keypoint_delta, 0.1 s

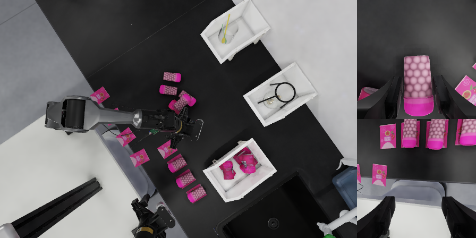R -91 793 -249, 5 94 34, 58 25 -77, 59. L 21 891 20, 27 96 -11, -32 -2 -95, 36. Camera 935, 0 100 7, 100 0 0

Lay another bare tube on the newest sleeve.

R499493477510498505505497513 L476498463528500533494497519
